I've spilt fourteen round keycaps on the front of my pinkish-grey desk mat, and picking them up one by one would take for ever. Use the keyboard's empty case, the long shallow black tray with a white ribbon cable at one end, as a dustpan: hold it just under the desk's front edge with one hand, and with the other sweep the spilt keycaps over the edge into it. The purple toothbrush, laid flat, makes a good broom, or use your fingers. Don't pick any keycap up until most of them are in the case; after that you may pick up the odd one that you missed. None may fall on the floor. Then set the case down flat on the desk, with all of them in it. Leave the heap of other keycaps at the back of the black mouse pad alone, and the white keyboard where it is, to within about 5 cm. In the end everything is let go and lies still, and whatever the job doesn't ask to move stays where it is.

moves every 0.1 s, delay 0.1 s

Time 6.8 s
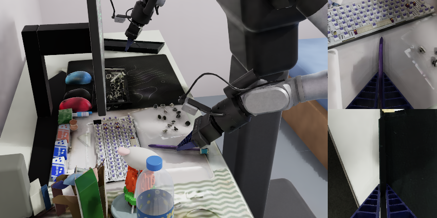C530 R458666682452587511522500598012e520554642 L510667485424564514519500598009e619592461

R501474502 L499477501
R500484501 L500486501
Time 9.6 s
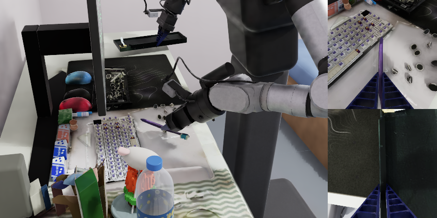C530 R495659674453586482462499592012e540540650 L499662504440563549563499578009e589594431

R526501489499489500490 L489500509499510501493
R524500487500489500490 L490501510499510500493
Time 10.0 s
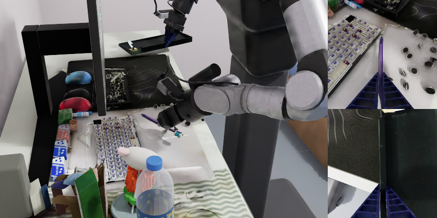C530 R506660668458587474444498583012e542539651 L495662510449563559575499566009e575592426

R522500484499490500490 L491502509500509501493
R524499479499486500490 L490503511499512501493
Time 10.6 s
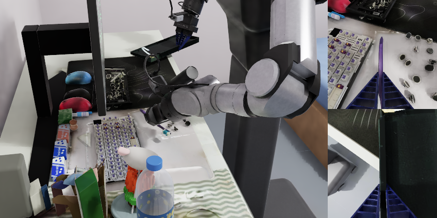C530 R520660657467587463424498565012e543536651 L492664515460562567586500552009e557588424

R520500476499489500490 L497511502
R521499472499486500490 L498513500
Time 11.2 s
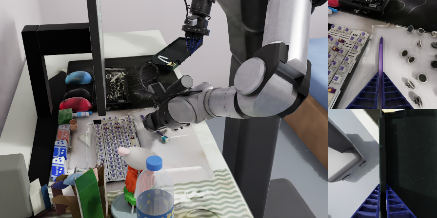C530 R532660643478587456409498542012e543532650 L492669516461563568587500550009e554589426

R519499472498489500490 L498500499
R521499470498487500490 L498500499
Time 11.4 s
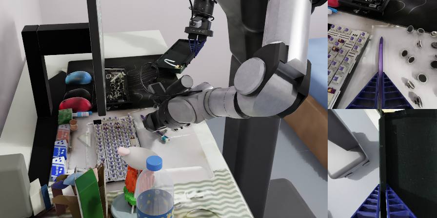C530 R536660638482587454406498534012e543531650 L492670516461563568587500550009e554589426

R519500472499488499490 L498500499
R518499472499488500490 L498500499
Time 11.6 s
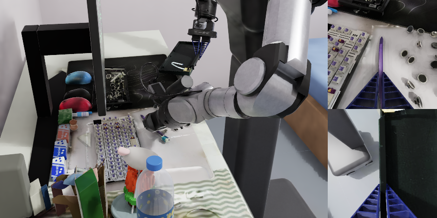C530 R540660633487587453403499525012e542531650 L492669516461563568587500550009e553589426

R520499469499487500490 L498500499
R519499471499489499490
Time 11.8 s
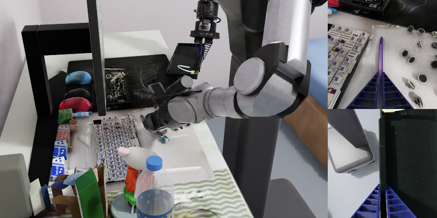C530 R544660628492587452401499515012e542530650 L491670516461563568587500550009e553588426

R518498471498489500490
R519498471498488500490
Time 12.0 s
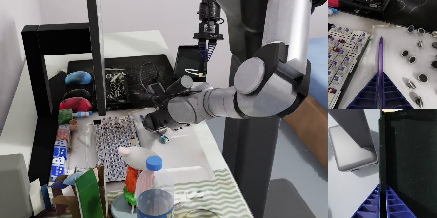C530 R547660623495587451400498506012e542530650 L491670516461563567587500550009e553588426

R519499472499489499490
R510499482499494500490
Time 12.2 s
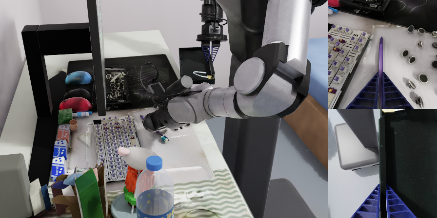C530 R550660619499587451400499500012e542530650 L491670516461563567587500550009e553588426

R508498484498496500490
R510499485499494500490
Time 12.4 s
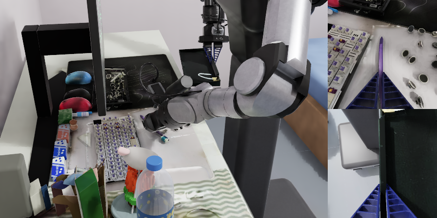C530 R552660616502587451400499495012e542530650 L491670516461563567587500550009e553588426

R510499483499494500490
R508499486499496499490
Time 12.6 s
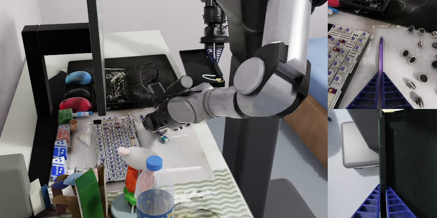C530 R554660614504587452401499490012e543530650 L491670516461563567587500550009e553588426

R506498487498497499490
R504499489
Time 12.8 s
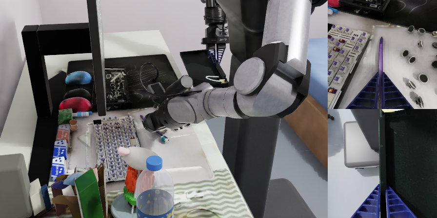C530 R556660612506587451401500487012e543530650 L491670516461563567587500550009e553588426

R504499490499498500490
R504499491
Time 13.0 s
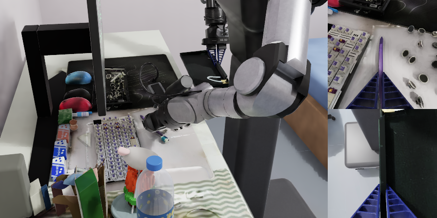C530 R556660611507587452401500485012e543530650 L491670516461563567587500550009e553588426

R504498491499498500490
R504499492
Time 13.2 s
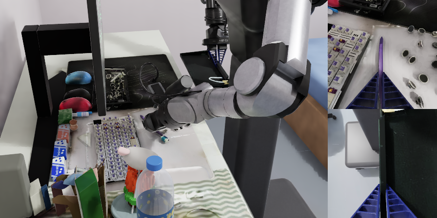C530 R557660610507587452401499484012e543530650 L491670516461563567587500550009e553588426

R503499492498499500490
R502499494
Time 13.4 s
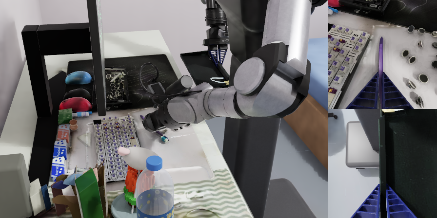C530 R558660609508587451402499483012e543531650 L491670516461563567587500550009e553588426

R501499495
R500499496
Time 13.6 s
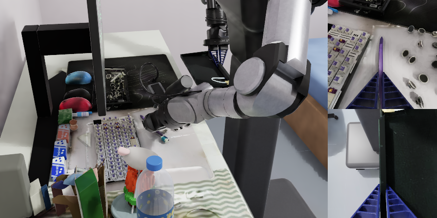C530 R558660609508587451402499483012e543531650 L491670516461563567587500550009e553588426

R501499496
R501499496
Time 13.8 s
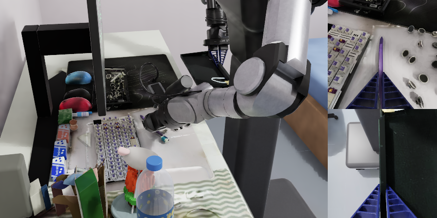C530 R558660609508587451402499483012e543531650 L491670516461563567587500550009e553588426

R501499496
R500499496
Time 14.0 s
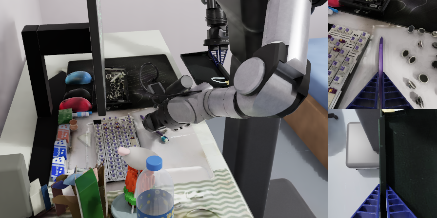C530 R558660609508587451402499483012e543531650 L491670516461563567587500550009e553588426

R500499496
R500499497
R500499497
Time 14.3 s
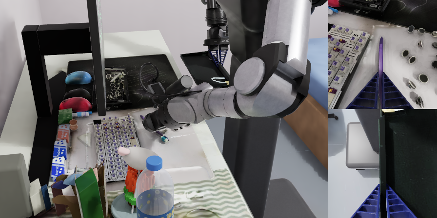C530 R558660608508587451402499483012e544532650 L491670516461563567587500550009e553588426

R500499497
R500499497
R500499497
R501514495
R501529493
R500524496
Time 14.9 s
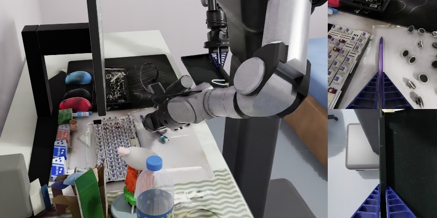C530 R558666607508586450401499483012e545536651 L491670516461563567587500550009e553588426

R499524497
R501532496
